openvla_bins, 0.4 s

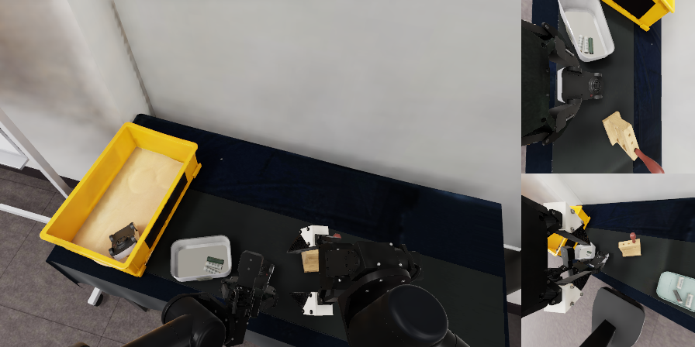R 71 222 826, -34 29 89, 0 95 -31, 83. L -17 296 1009, 15 -2 99, 96 24 -14, 76. Camera 1058, 0 -53 -84

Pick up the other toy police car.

128 128 128 128 128 128 255 128 126 124 128 129 128 110
